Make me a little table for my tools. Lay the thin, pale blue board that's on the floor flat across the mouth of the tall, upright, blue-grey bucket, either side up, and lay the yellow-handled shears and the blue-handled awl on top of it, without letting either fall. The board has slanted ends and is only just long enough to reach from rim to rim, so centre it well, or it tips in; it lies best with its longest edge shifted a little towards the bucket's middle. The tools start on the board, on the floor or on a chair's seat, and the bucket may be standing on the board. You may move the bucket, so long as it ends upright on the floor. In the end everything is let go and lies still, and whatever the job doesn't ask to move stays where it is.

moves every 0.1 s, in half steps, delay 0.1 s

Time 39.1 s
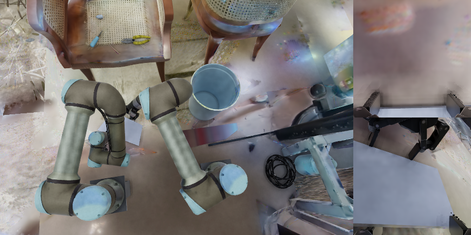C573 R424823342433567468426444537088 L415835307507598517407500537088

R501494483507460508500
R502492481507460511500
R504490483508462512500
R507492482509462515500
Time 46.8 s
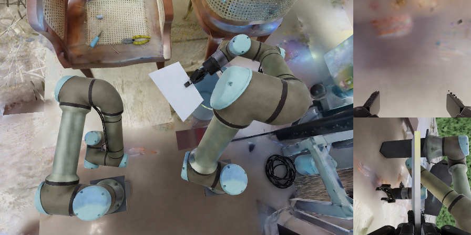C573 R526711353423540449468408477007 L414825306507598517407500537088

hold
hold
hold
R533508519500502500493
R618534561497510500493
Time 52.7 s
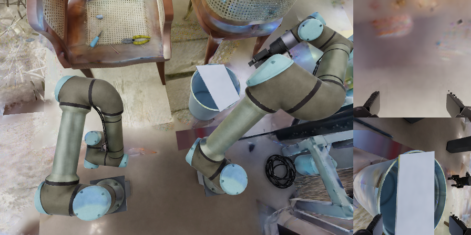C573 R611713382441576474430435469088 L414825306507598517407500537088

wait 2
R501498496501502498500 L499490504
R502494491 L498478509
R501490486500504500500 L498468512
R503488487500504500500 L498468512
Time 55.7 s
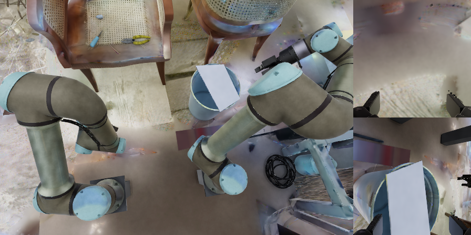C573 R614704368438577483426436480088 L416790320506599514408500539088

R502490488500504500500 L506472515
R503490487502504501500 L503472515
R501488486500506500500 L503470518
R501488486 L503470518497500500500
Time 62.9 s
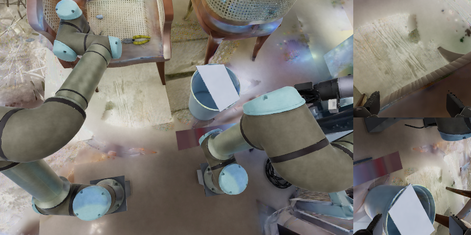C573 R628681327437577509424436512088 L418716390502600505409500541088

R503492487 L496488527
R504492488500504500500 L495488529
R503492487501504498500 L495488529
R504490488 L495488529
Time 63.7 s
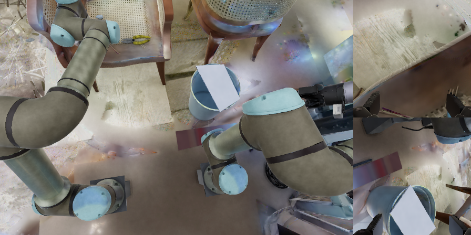C573 R630679323437577512425436516088 L416711400502600504409500542088

R503490487 L494490526497500500500
R503492490500504500500 L493490528
R503492487 L493490531
R503492487 L493490531
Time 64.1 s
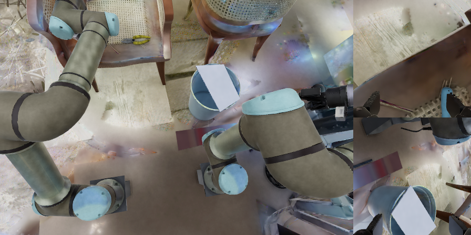C573 R631677320438577514425436517088 L415709405501600502409500542088

R503492487500504500500 L493490531
R503492487 L493492531
R503490487500504500500 L493492531
R502492488500504500500 L493492528499502502500
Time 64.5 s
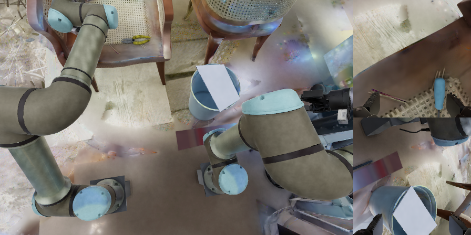C573 R632676318438577515425436519088 L414707411501600502409500542088

R504492488 L493492528
R504492488501504498500 L493492528
R503492487 L493492531
R503490487500504500500 L492492529
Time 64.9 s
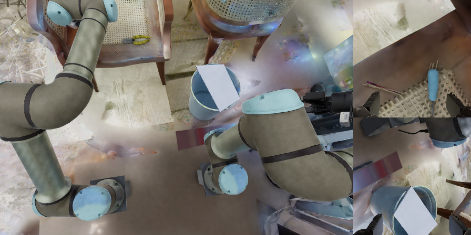C573 R633675316438577516426436521088 L412706416501600502410500543088

R503492487 L493494531
R503490487500504500500 L492494529497500500500
R502492488 L494494526
R502492488501504498500 L494494523
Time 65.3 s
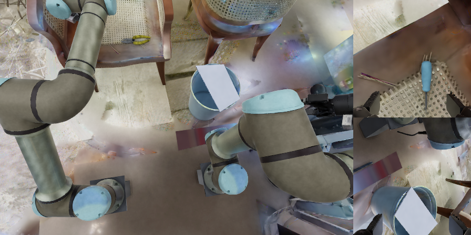C573 R633674313438577518426436522088 L411704422501600501410500543088

R502494491 L494496521
R502494491500504500500 L494498521
R501494493 L493498518
R501494493 L495498516
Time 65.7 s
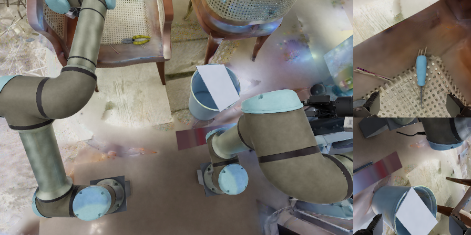C573 R634673312439577519427436523088 L410703425501600501410500543088

R501494493 L496498515
R501496496500502500500 L496498515
R501496496 L497498513
R501496496 L496498512
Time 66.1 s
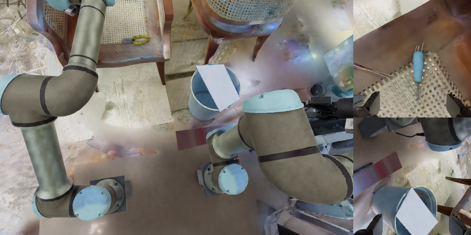C573 R634672311439577519427436524088 L409703428501600501410500543088

R500496497 L498500509
R500496497500502497500 L497500508
R500496497 L498500506
R501496496 L498500506
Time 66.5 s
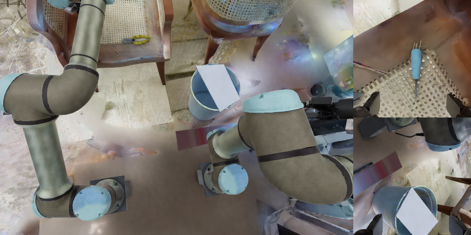C573 R634672310439577520427436525088 L409702430501600501410500543088

R500496497 L499500507
R500496497 L498500506
R500496497 L498500506499500502500
R500498497 L498500506
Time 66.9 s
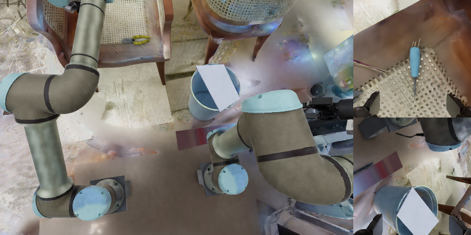C573 R635672309440577520427436525088 L409702431501600501410500543088

R500498497 L499500507
R500496497500502500500 L501500506
R500496497 L501500506
L499500504
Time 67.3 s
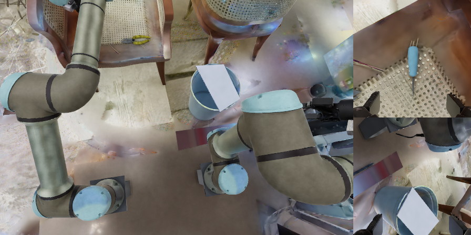C573 R635671309440577520427437526088 L408702432500600500410500543088

R500498497 L498500506
L498500506
L498500506
R500498497 L499502504
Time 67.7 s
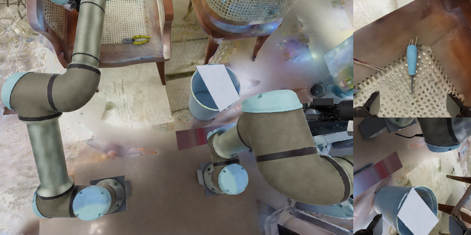C573 R635671309440577521427436526088 L408701433500600500410500543088

hold
hold
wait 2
L498510499
L493538492
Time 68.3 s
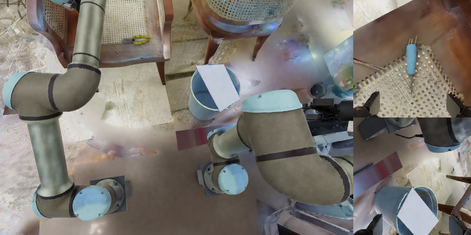C573 R635671308440577521427436526088 L408702433500600500410500543088

L487572482
L482592468
L481598457500498500500
L483588453
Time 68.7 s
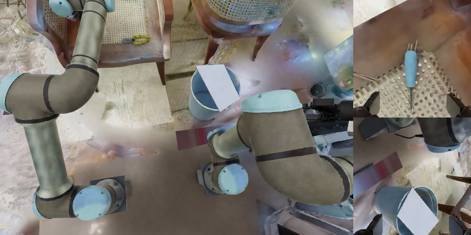C573 R635671308440577521427436526088 L406716429500600500410500543088

L489558466
L495524483
L498502496
L500494500
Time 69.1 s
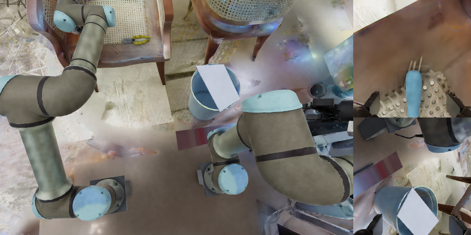C573 R635671308440577521427436526088 L404726424500600499409500542088

L500496500
L500496500
hold
hold
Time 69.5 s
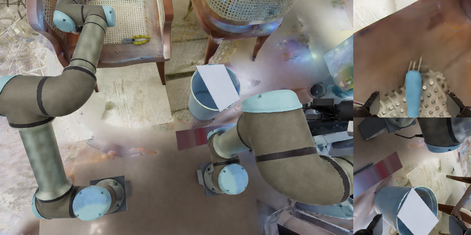C573 R635671308440577521427436526088 L404726424500600500409500542088

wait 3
L500506500
L500514500
L500514500500500500489
L500512500500500500489
L500508500500500500460
L500508500500500500460
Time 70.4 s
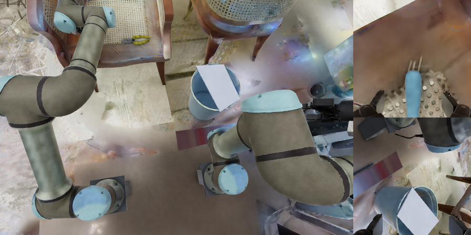C573 R635671308440577521427436526088 L404727424500600500409500542078

L500506500498500499460
L501506498498500499460
L500504500500500500460
L500502500500500500465
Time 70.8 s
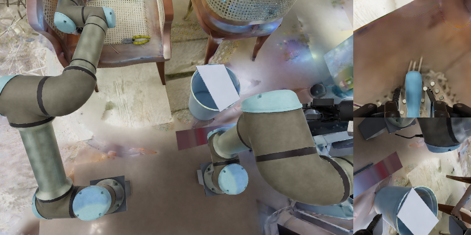C573 R635671308440577521427436526088 L404728424500600500409501542030

L500498500500500500478
L502496501500500500480
L500500500500500500480
L500498500500500500480
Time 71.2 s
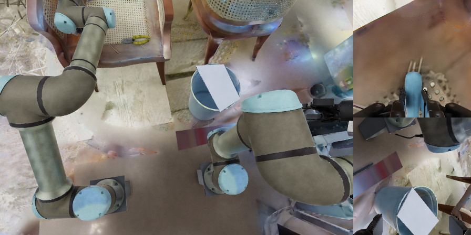C573 R635671308440577521427436526088 L403728424500600500409500542022

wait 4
L500490500
L500482500
L500460500
L502446501
L509438489
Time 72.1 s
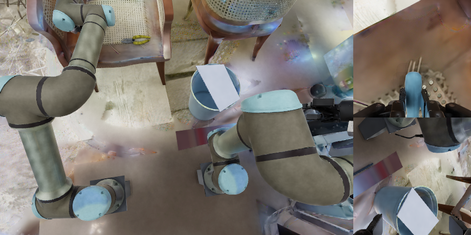C573 R635671308440577521427436526088 L403724424500600500409500542022

L519444477500504500490
L530446460
L535446453500506500490
L523466467
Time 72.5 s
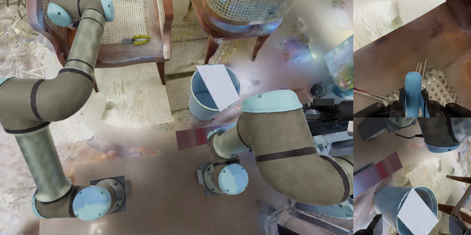C573 R635671308440577521427436526088 L407713419500600500410500544022

L510486487
hold
hold
hold
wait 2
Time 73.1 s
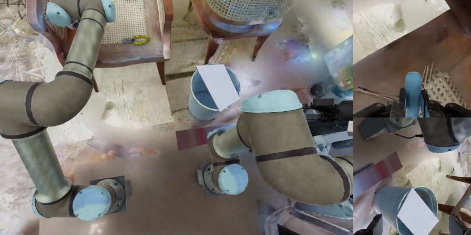C573 R635671308440577521427436526088 L409710416500600500411500545022

L522498492500502500490
L578488473500508500490
L654472441500516500490
L713462403500524500490
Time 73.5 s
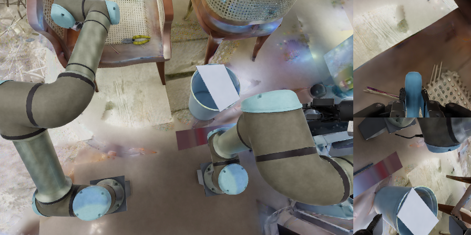C573 R635671308440577521427436526088 L418709413500600500412500547022

L738462365500528500490
L735468334502532501490
L709476318502530501490
L666486323502528501490
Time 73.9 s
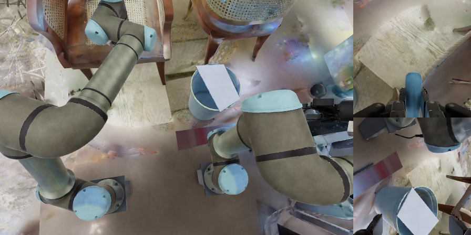C573 R635671308440577521427436526088 L460703388500600499422500563022

L617496350501522498490
L569498401501514498490
L528498456
L507498491
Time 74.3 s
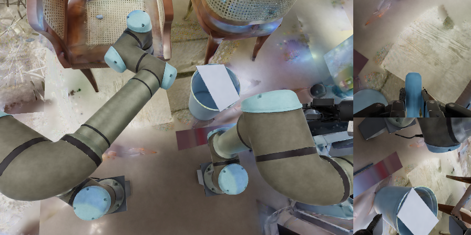C573 R635671308440577521427436526088 L480702363500600500431500572022

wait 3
L511502506
L540506527500506500490
L586514556500512500490
L631526579500518500490
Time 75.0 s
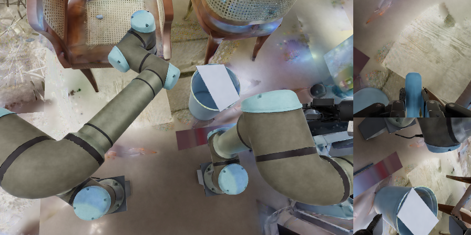C573 R635671308440577521427436526088 L485703366500600500432500573022

L668544591500520500490
L695562589499522502490
L710580580499524502490
L713594563500524500490
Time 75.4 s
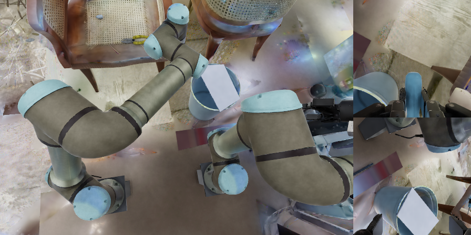C573 R635671308440577521427436526088 L516711382500600500442500582022

L704604545500524500490
L688606527500522500490
L659598512499520502490
L620580501500516500490
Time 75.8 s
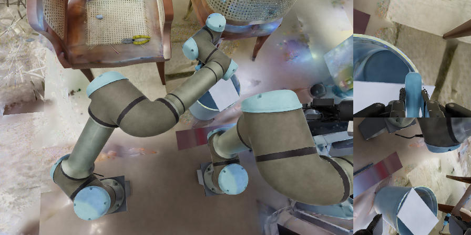C573 R635671308440577521427436526088 L553730390500600500455500589022

L574552497500510500490
L531524499
L507506501
hold
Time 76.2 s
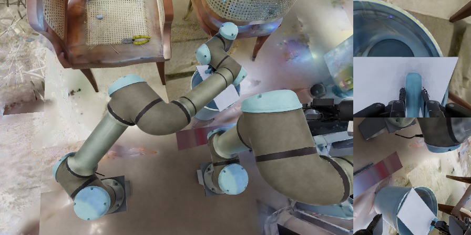C573 R635671308440577521427436526088 L565738390500600500460500592022

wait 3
L499510502
L498520506
L498526506
L498524503
L500516500
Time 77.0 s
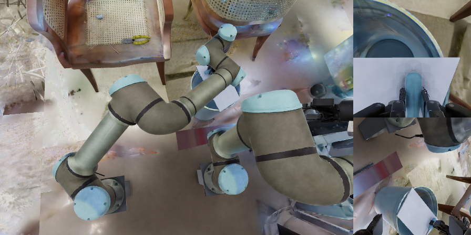C573 R635671308440577521427436526088 L565741391500600500460500592022

L498514499
L500508500499500502526
L500506500499500502526
L500504500499500502526
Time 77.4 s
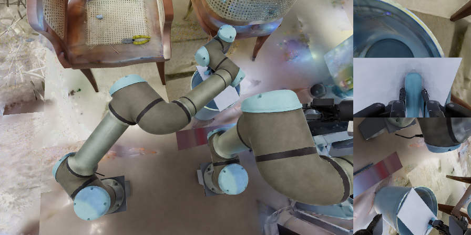C573 R635671308440577521427436526088 L565743391500600500460500592026

L498502499500500500517
L498502499500500500505
hold
L502496501
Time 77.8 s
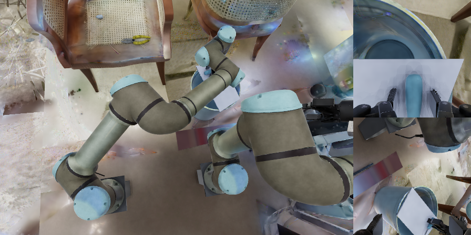C573 R635671308440577521427436526088 L565744391500600500460500592047

hold
hold
hold
hold
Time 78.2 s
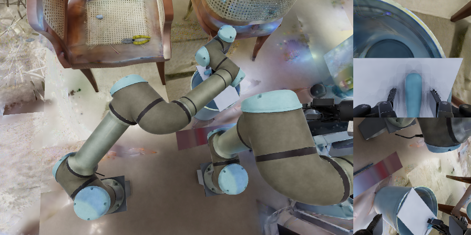C573 R635671308440577521427436526088 L565743391500600500460500592047

hold
L500486500
L500472500
L500444500500500500520
L500426500500500500520
L502402501501500498540
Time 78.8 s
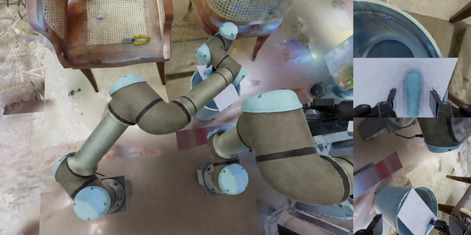C573 R635671308440577521427436526088 L565737391499600499460500592053

L502390501501500498529
L502424501500500500522
L500468500500500500513
hold
